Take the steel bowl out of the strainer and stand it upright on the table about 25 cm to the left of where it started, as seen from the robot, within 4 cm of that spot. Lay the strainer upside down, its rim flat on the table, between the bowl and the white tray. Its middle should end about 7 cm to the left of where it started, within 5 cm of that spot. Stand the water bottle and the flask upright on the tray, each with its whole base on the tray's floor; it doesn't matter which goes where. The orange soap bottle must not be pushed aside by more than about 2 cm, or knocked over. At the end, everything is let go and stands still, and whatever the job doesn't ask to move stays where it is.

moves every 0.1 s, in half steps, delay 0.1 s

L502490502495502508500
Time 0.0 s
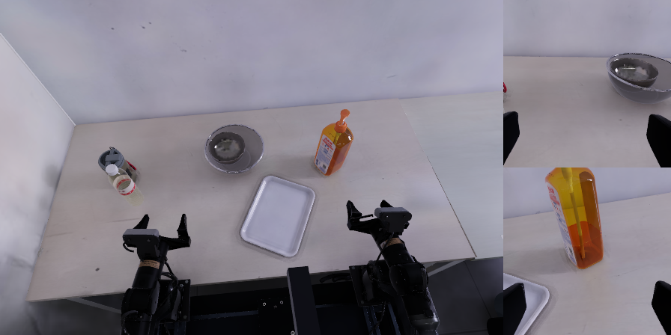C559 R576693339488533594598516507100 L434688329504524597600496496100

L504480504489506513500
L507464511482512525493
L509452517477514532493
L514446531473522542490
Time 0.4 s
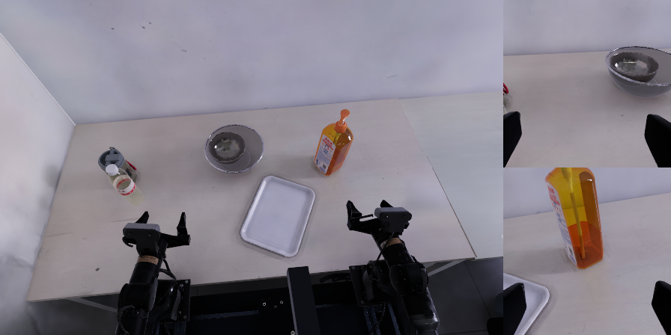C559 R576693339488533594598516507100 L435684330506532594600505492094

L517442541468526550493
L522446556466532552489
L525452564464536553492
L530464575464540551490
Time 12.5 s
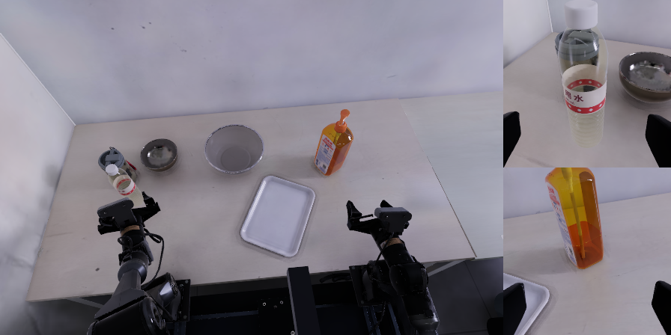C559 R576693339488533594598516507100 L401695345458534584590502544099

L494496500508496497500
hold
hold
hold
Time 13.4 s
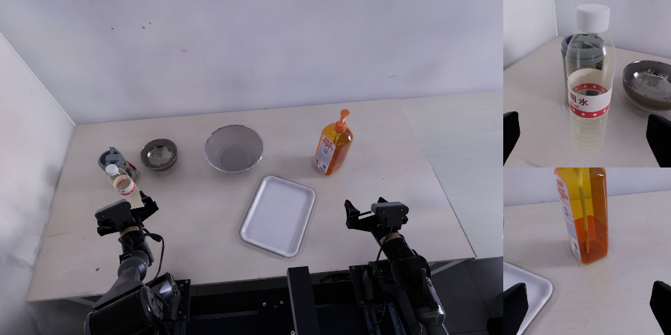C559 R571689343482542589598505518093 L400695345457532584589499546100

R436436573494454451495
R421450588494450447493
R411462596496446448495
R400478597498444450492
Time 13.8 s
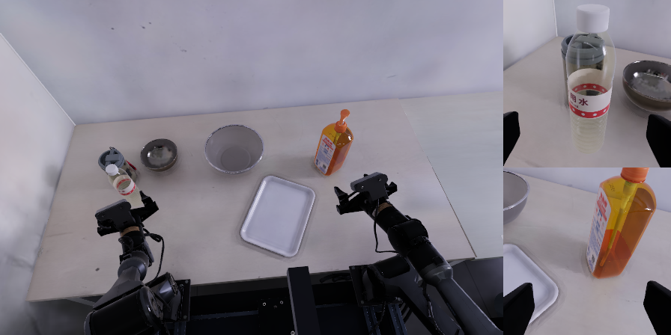C559 R561682355473553580589482542085 L400695345457532584589499546100

R395490594498444450494
R391502586498444452493
R392512580498444452495
R395524568498442450492
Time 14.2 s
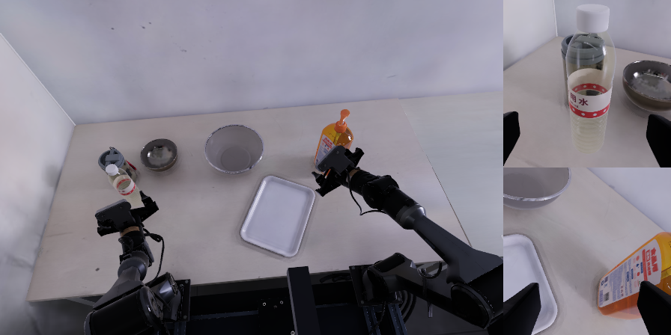C559 R543683370466565568564463567075 L400695345457532584589499546100

R395530560498442450494
R398536548498442452492
R401538543498442452495
R405538533498440452493
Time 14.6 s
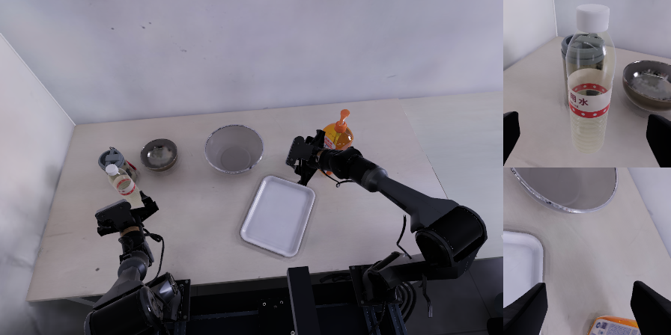C559 R523690380465577553522452585064 L400695345457532584589499546100

R410538525497438454494
R417536516497436454492
R423534510497436456494
R432530503497438458492
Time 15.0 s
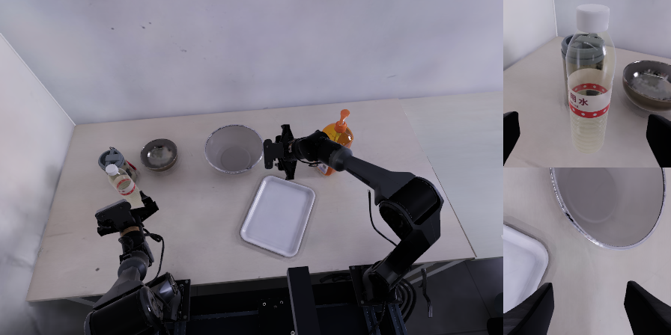C559 R510696384467585541485452586054 L400695345457532584589499546100

R438526499497440460495
R454518495497448466495
R465514491498454470500
R477508492498464476500
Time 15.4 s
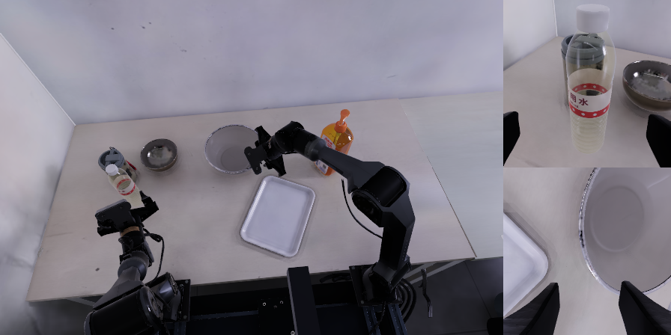C559 R500699384473591531451459577047 L400695345457532584589499546100

R483506493498470480500
R492504493499482488500
R498502496499490492500
R500500498500496496500
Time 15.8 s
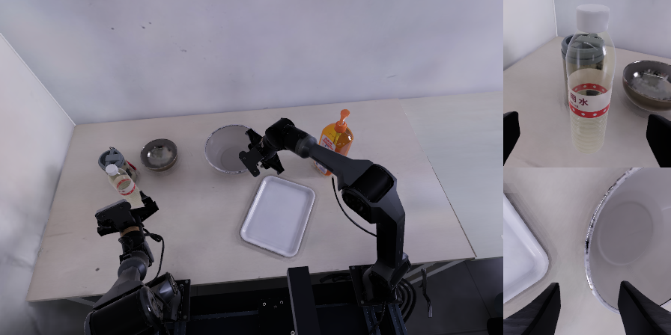C559 R498700383476593527440464571047 L400695345457532584589499546100

hold
hold
hold
R494520504
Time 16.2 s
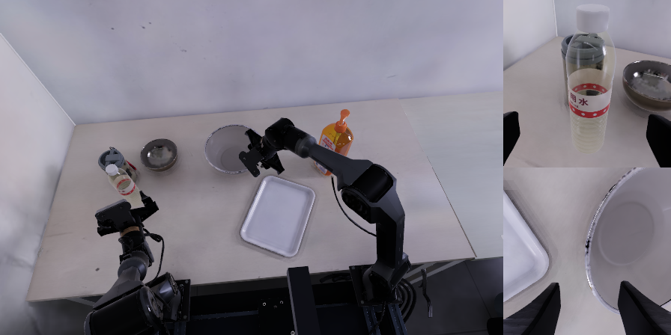C559 R498700383476593527439464571047 L400695345457532584589499546100

R487540509498498496500
R481562515
R474574522
R474564524
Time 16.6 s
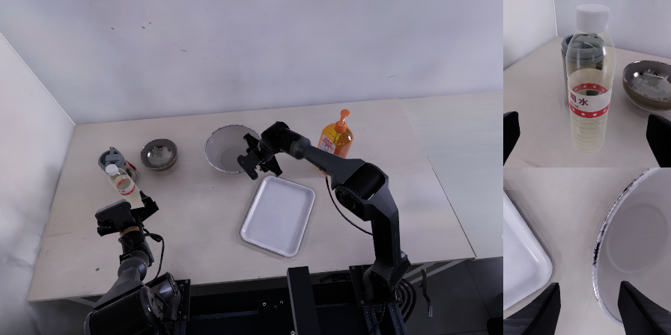C559 R496711384479595524437468571047 L400695345457532584589499546100

R476554522
R481536519
R485526517506498504500
R487516515506498502500
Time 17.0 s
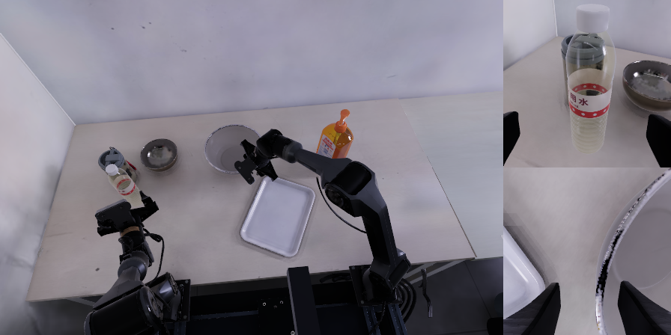C559 R494718386479595524437468571047 L400695345457532584589499546100

R489514513
R491508509
R493502508
R493496508502500504460
